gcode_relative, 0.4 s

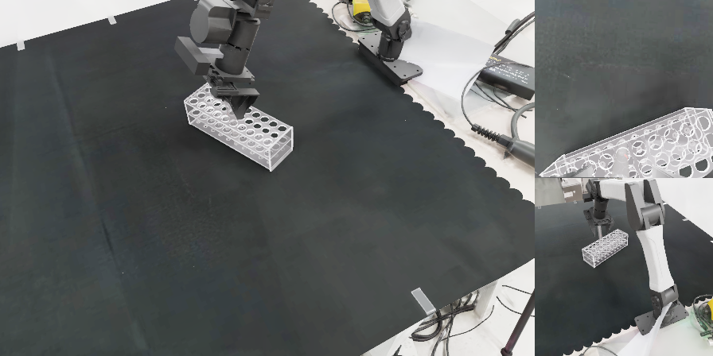R 473 75 121, 43 2 -90, 7 -100 1, 64. Camera 713 754 762, -26 -57 -78, -89 45 -3

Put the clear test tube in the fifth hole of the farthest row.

G91 G1 X-25.0 Y-1.9 Z35.6 A-0.2 B0.4 C0.0 S73.7
